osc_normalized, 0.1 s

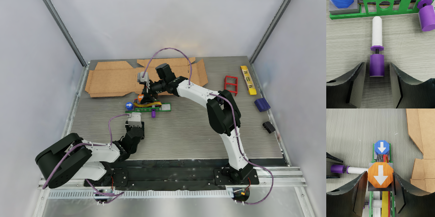R 381 141 117, -3 90 -42, 100 3 -2, 38. L 255 170 19, 90 -5 -44, -6 -100 -1, 40. Camera -112 24 853, 50 1 -87, -1 -100 -2

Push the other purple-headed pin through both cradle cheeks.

[0.000, 0.000, 0.000, 0.000, 0.000, 0.000, 1.00, 0.000, 0.000, 0.000, 0.000, 0.000, 0.000, 0.13]
